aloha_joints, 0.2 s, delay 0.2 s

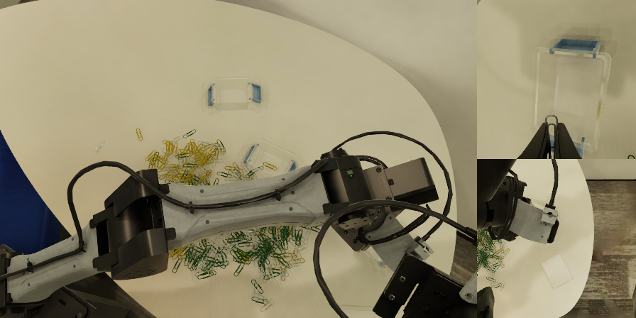R joints -12 77 97 -84 -5 -12, 275 -274 309, 45 0 -90, 2 -100 1, 98. L joints -47 145 135 -55 3 63, 395 -207 79, 25 -35 -91, -89 28 -35, 7. Camera 131 -103 799, 32 19 -93, 52 -85 0
[-0.818, 2.526, 2.353, -0.966, 0.056, 1.091, 0.07, -0.208, 1.350, 1.698, -1.465, -0.087, -0.212, 1.00]

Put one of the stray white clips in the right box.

[-0.828, 2.523, 2.384, -0.942, 0.083, 1.105, 0.04, -0.208, 1.350, 1.698, -1.465, -0.087, -0.212, 1.00]
